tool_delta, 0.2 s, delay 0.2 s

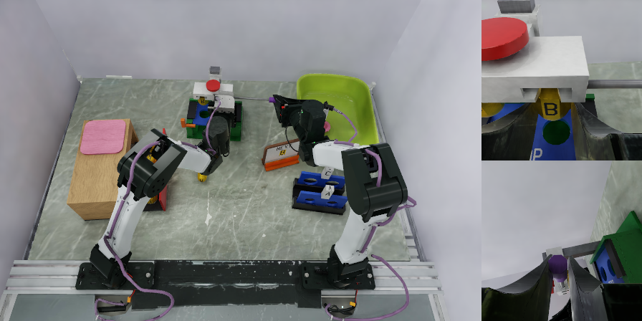R 145 766 679, -20 21 96, -1 98 -22, 16. L -24 811 699, 5 -8 100, 100 1 -5, 35. Camera 946, 3 86 51, 100 -4 0

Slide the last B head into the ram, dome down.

R500500500500500500493 L500500504500500499465
